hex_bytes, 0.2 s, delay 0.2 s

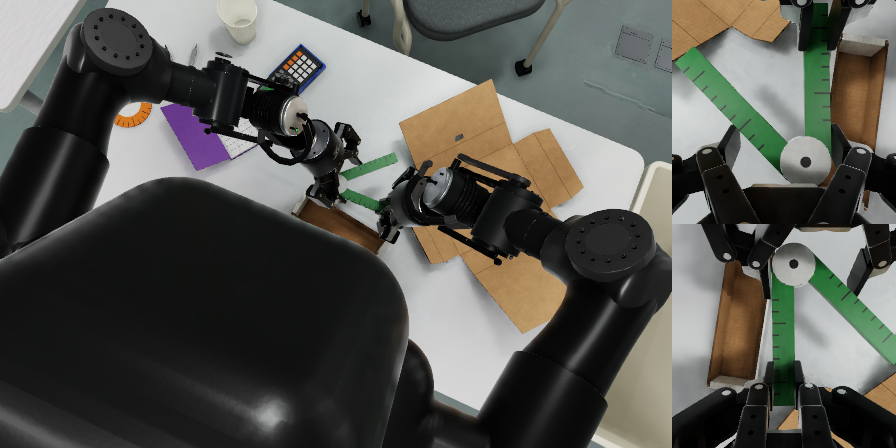R 87 941 185, -29 95 12, 40 0 92, 18. L 25 960 239, 39 90 -17, -39 -1 -92, 74. Camera 1047, 0 99 16, 100 0 0

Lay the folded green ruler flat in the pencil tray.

7FE8057FF800800800F4C80F82E7E68058017F5864
